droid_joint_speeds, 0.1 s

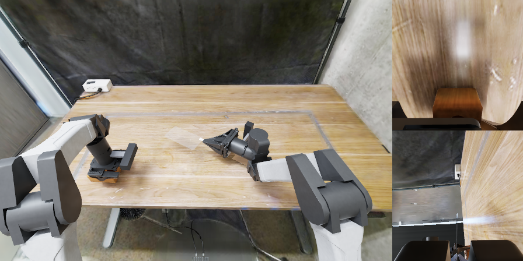R joints 11 134 74 55 -42 87, 506 3 95, 59 81 -7, -6 -5 -100, 1. L joints 13 128 104 -67 0 106, 420 384 25, -2 -1 -100, -100 7 2, 54. Camera 64 27 627, 69 2 -73, 1 -100 -2

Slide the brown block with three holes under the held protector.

[0.26, 0.08, 0.15, -0.07, 0.09, 0.01, 1.00, -0.01, 0.03, 0.05, -0.02, 0.00, 0.02, 0.00]
